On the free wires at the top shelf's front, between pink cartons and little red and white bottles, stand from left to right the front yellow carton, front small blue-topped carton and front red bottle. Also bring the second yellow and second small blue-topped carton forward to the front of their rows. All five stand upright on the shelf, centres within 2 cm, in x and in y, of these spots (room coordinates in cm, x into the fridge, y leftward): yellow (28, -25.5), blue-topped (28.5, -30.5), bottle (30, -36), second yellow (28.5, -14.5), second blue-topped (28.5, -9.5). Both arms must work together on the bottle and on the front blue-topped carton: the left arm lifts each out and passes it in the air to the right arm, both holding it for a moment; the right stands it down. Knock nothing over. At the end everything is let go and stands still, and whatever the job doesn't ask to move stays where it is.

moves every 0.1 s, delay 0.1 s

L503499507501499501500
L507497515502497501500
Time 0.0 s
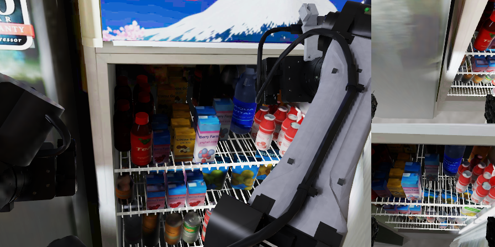C533 R548559378481555582598502522094 L453578339484554583598500519094

L516496526502497501500
L523494535503497501500
L521492533504497500500
L520489536508495499494
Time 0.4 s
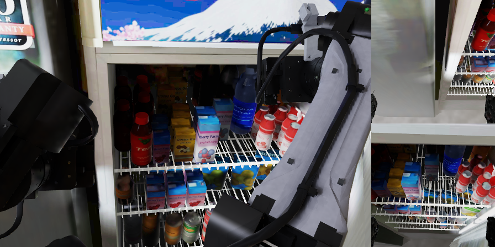C533 R548559378481555582598502522094 L458579345482556581598503519094

L520486538511493499494
L522486542512491500495
L516487532510492500500
L515490531511491499495
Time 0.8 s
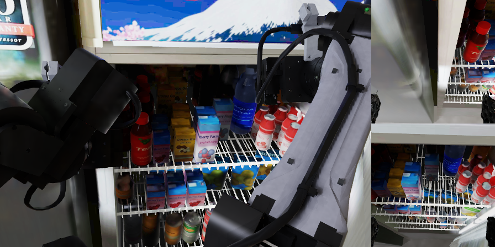C533 R548559378481555582598502522094 L466578356480554582598505521088

L516493532512491499500
L521497537512491500500
L517497529510492500500
L518498528512492499495
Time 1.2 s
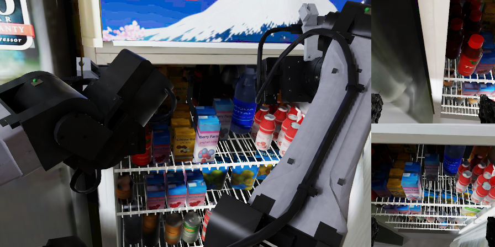C533 R548559378481555582598502522094 L472579365474550583596506526084

L519500528513492498495
L522506532513491500500
L516502524511492500500
L516504522513492499495
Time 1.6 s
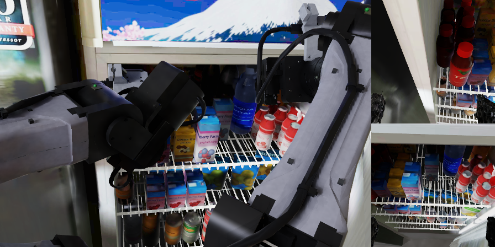C533 R548559378481555582598502522094 L479584373470545584595507530080

L516507521515492498495
L519514523515491499500
L513508518513492499500
L509508520513492499494
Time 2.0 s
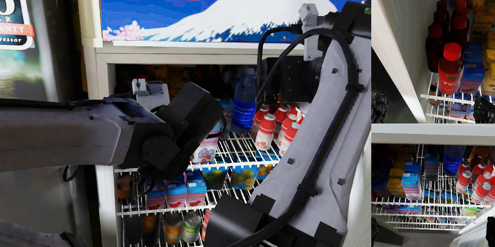C533 R548559378481555582598502522094 L486591380466539585594508534076

L504506520514492498494
L503508522513492499500
L500505517510493501500
L498498516509495500500
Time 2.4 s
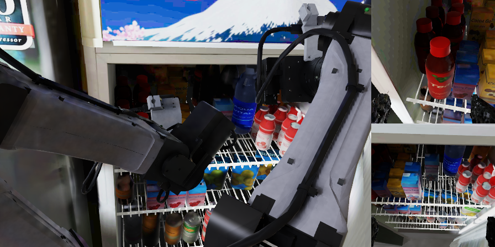C533 R548559378481555582598502522094 L489598385462534586592505538070

L496496516508496500500
L495499515506496501500
L496502513504497502500
L497501511504498502500
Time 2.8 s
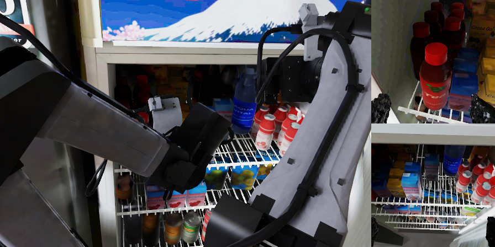C533 R548559378481555582598502522094 L489599390461530587591501541070

L497499507503499502500
L496498507502499502495
L495498507501499501495
L494499509
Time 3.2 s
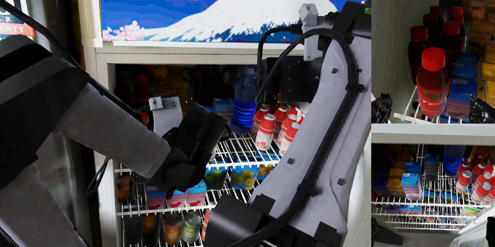C533 R548559378481555582598502522094 L489599392460527587591500542067

L495500508
L498500506
L500500504
L500500503
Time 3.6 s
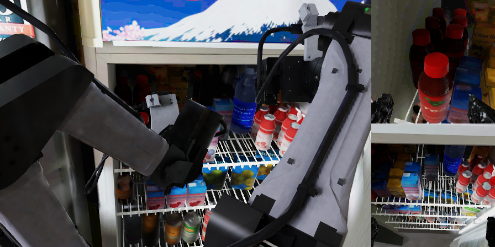C533 R548559378481555582598502522094 L488599394459527587591500543066

L499500502
L499500502
L499500502
L499500502
L499500502
L499500502
hold
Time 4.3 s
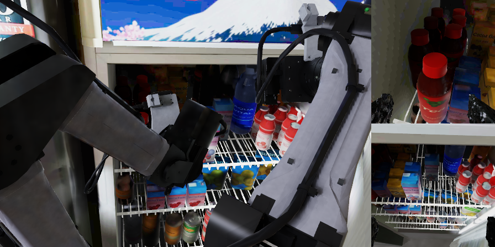C533 R548559378481555582598502522094 L488599394459527587591501542066

hold
hold
hold
L500497505502500500500
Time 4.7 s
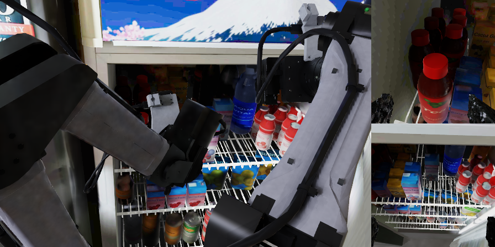C533 R548559378481555582598502522094 L488599394459527587591501542066

L500495510
L499493519503500499500
L499491526503500498500
L499489530504501497500
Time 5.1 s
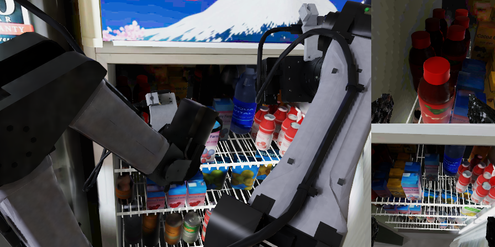C533 R548559378481555582598502522094 L486600397457527586590503543066

L499488531504502497500
L500489526504503497500
L500490523503503498500
L503490518503503498500
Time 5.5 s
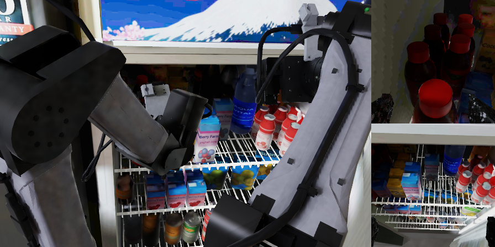C533 R548559378481555582598502522094 L483600405457527586590502544066

L504491515503502498500
L505491510503502498500
L505492507503502498500
L504492506503501498494
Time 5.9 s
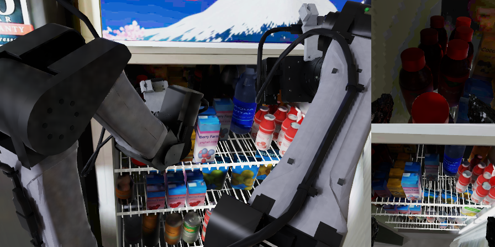C533 R548559378481555582598502522094 L483599408458527587590502543066

L504492505503501498494
L503493505503501498489
L503493505502501498489
L503493504502500498489
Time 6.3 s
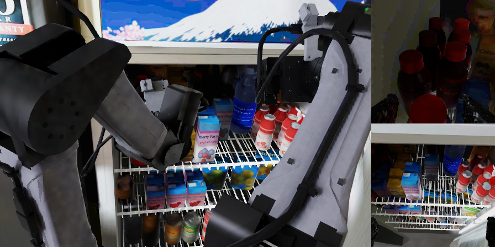C533 R548559378481555582598502522094 L483599408458526587590501543055

L503494504502500498489
L504494504502500499489
L504494503502500499489
L504494503502500498489
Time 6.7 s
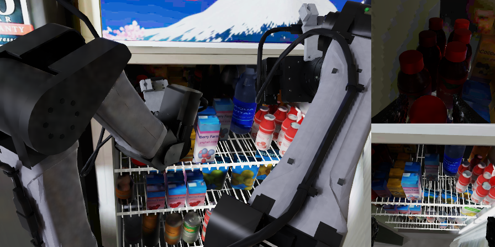C533 R548559378481555582598502522094 L483599408458526587590501543039

L503493503502500498489
L503493504502500498489
L504493503502501498489
L503493503502500498494
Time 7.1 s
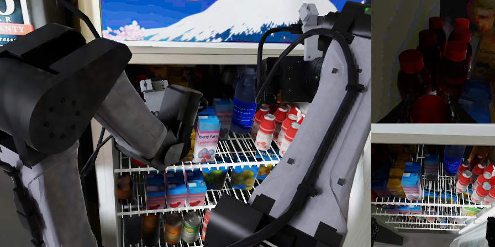C533 R548559378481555582598502522094 L483599408458526587590501543029

L504493503502500498494
L503486500503499498494
L502478497505498498504
L503480488503502499500
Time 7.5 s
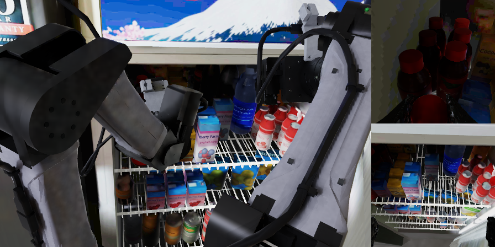C533 R548559378481555582598502522094 L483599409458526587590501543029

L503482479501505500500
R499503501502498500500 L506479469502510499500
R497506503504495500500 L508478464502514499500
R493513504506490502500 L513479466502519498500
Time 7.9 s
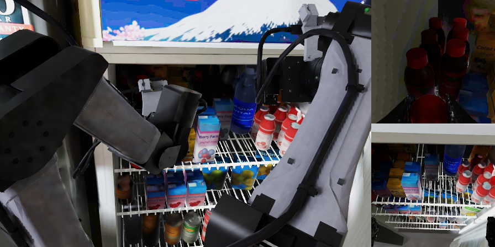C533 R548560378481555581598502521094 L483596402463527589593502537029

R488515504510486502500 L518480470503523498500
R482518505514481503500 L525483478502526499500
R477520505516476504500 L531485485502527500500
R476521507518474505494 L536480493503528499500
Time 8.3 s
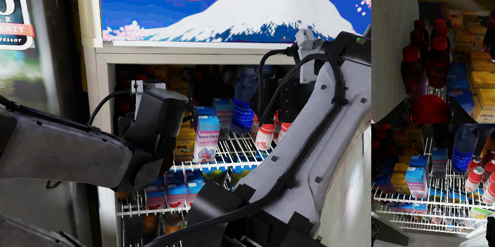C533 R546570378471552580595506530094 L487592394482527595598501518029

R477521508519473506494 L538474497505528498500
R475520507520471506495 L541466500508529496500
R475519506520471506500 L544458502511529494500
R475519505521472506500 L546458503512529494500
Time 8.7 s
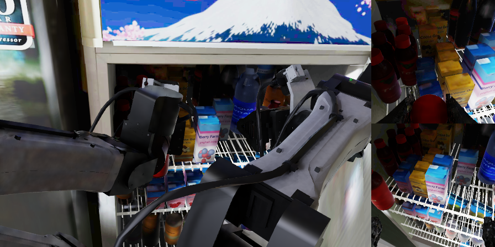C533 R541581380449541576585509552088 L496592393507530595600502492029

R474520503521473506500 L549456503512530493500
R475518503520476506500 L549460503511529493500
R478514503517481506500 L546463502511527493500
R483508503515487505500 L539464502511523493500
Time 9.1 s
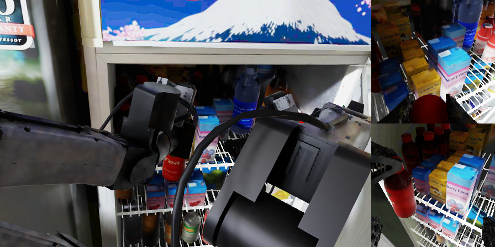C533 R534592381430530565570509571087 L507593392531533589594502467029

R487504504513491503500 L533464502511519493500
R490503504510494503500 L529461503511516492500
R491502504506495503500 L526460504512514492500
R492501502504496504500 L523459505512512492500
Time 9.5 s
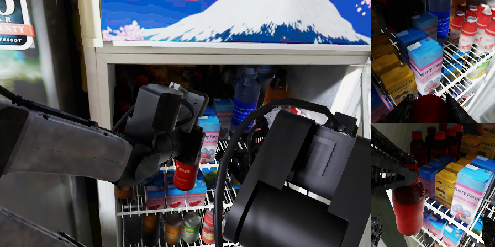C533 R531597383425524562564502577087 L514597391545537581587500451029

R494498501503497504500 L519458506512509491500
R494498500502498504500 L516459506512507492500
R493498499501498505500 L515460507511506492500
R492499498501497505500 L515463507511506492500
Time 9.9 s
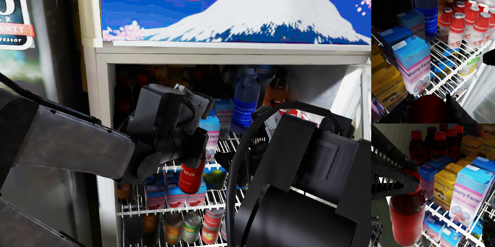C533 R530598384425523562564500577087 L517598390550539577584500445029

R493499499500498505500 L515465507510506492500
R494498498500498504500 L513463507511505492500
R495497498500498504500 L512460507511504492500
R496497497500498503500 L510459508512503492500
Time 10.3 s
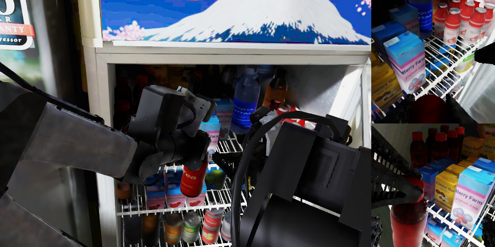C533 R530599384424521562563500577087 L518600390553540575582499443029

R496498497499498503500 L510459508512503492500
R495499496499497503500 L510459508512503492500
R495499496499497503500 L510459508512502492500
R495499496499497503500 L509459508512502492500
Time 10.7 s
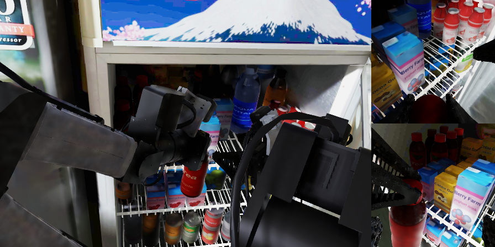C533 R530599385425521562564500577087 L518600390553540574582499442029

R495498496500497503500 L509459509512502492500
R495497496500497503500 L509459509512502492500
R495497496500497503500 L509459509512502492500
R495498496500497503500 L509459508512502492500
R495498496500497503500 L509459508512502492500
R495498496500497503500 L509462508511502492500
R495497496500498503500 L508466506510502493500
R495497496500497503500 L507467506510502493500
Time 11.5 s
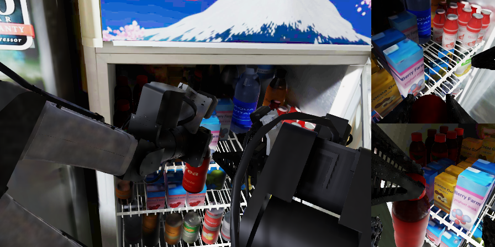C533 R530599385425521562564500577087 L519598390554538575581499442029

R495498496500497503500 L507468506510502493500
R496499496499498503500 L507468506510502493500
R495498496500498503500 L507468506509501493500
R495498496500497503500 L506469505509501494500
